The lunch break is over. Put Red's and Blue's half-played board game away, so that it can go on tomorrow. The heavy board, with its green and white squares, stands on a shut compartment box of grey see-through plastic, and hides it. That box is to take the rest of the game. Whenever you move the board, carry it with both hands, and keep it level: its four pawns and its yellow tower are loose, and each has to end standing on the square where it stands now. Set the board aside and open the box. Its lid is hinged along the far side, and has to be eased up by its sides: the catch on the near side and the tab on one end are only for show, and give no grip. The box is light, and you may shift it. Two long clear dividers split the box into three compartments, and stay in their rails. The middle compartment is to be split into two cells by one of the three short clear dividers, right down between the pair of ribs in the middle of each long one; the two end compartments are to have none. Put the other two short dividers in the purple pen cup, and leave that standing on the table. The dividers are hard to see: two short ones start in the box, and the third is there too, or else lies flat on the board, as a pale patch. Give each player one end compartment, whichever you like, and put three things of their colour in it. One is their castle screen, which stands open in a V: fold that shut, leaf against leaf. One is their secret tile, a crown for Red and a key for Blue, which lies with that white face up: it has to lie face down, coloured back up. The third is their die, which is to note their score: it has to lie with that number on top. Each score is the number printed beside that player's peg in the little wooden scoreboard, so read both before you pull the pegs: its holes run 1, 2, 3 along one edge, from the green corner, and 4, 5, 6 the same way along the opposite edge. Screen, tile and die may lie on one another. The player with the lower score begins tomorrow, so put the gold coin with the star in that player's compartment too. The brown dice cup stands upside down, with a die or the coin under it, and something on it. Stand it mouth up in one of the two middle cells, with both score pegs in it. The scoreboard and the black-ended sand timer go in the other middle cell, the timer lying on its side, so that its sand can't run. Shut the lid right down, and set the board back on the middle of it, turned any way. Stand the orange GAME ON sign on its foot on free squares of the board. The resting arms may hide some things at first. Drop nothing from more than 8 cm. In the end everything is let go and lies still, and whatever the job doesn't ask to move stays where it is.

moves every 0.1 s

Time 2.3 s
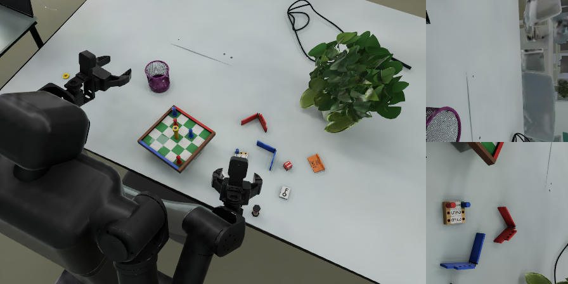C559 R520777390512559580599502484094e470764281 L420778500554528580583503444095e347773378

R501494499496502501500 L488494494495500503500
R503488498493504503500 L476488487490499506500
R503483501495503501500 L475480490493499505500
R504485501 L477479490493500505500e484493520
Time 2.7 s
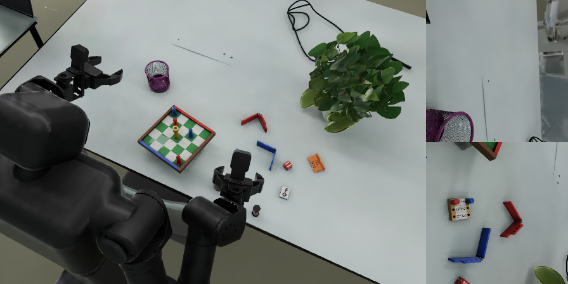C559 R521774389514565574598503479094e479764287 L412776495551542575583501444095e344772380

R501490501496502501500 L485488494495500504500e485494517
R504489498491505503500e575459489 L480483495495499505500
R508488494489507503500e580453491 L482489490492500505500
R509478492487509504500e590438489 L476478492493499505500
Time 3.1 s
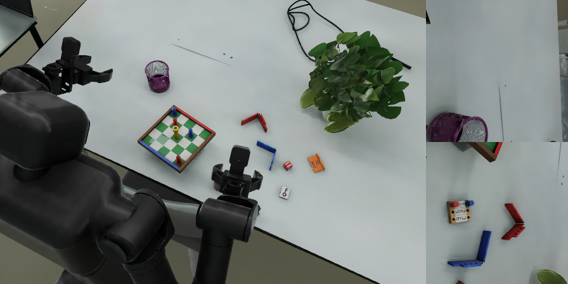C559 R520775392513568572598503479094e489759285 L404772491547554570583501444095e340769388

R510467488486510505500e596418483 L473481488490499506500
R511464484485512506500e589413484 L476479492493499505500
R513463481483514508500e584406489 L465482488489499508500e443458545
R515464480481515508500e575404496 L456477484486498510500e434444546
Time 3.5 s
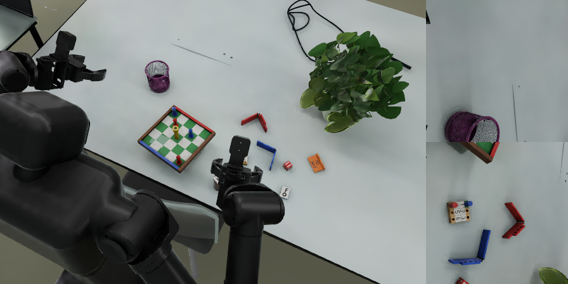C559 R520768391514573566597504475094e507742281 L400769488544562565582501443095e332762398

R516470482481514507500e560416503 L454474483486498510500e430437541
R514475485481513506500e547426509 L447469481484497510500e420420537
R512481490484510504500e533440512 L441468479481496512500e417406531
R508490495491505502500 L443473481482495512500e429408523
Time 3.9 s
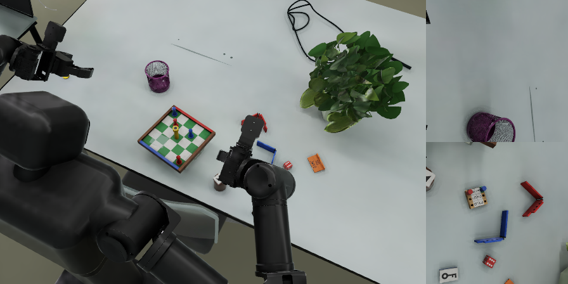C559 R524758387516587547592504461094e524717284 L389762482539574555582500442095e313744408

R504490497493504502500 L445477482482495513500e441407515
R504487497492505503500 L452481484484496512500e458415507
R505488498493504502500 L468487490490498509500
R506489498492504502500 L474490489491499507500
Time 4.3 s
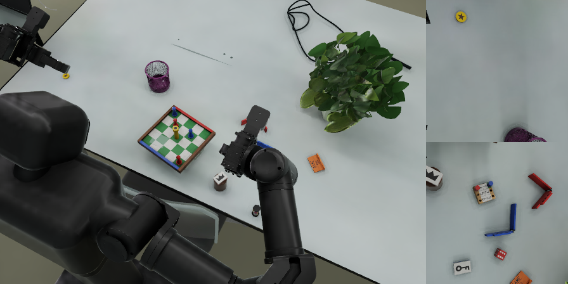C559 R525754386515592537589504455094e528706288 L373754475526588540584500445095e297715411

R505488497492505502500 L474488488490499506500
R505488498493504501500 L475487491491499506500e495464500
R502494499496502501500 L485493496495499504500e499482501
R503495499497502501500 L488494497496499503500
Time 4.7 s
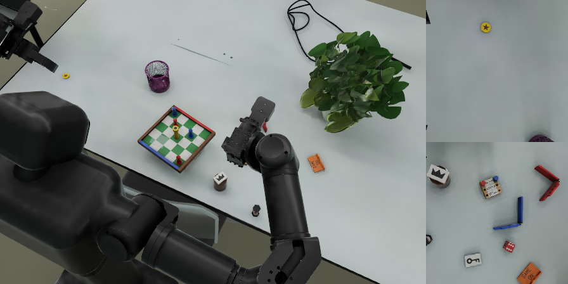C559 R526750385514595529587502451094e530698291 L365751471519593530584500446095e295703411

R502495498496502501500 L488493494495499503500
R503494499496502500500 L489493496496499502500
R502495499497502501500 L491495497497500502500
R502497499 L492496497497500502500
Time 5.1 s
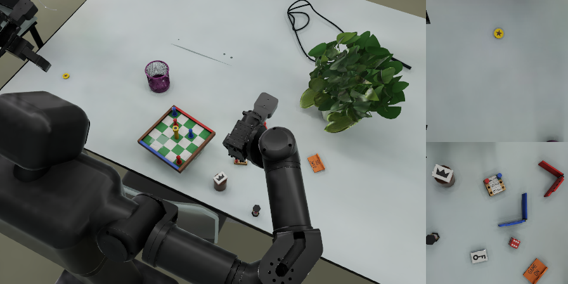C559 R527748384513596524586501449094e531694293 L361748469515596525584500447095e296703412

R502498499498501500500 L495497497e500494501
R501498499 L495497498498500501500e499492500
R501498500498501500500 L493496499498499502500
R501498499 L495497499
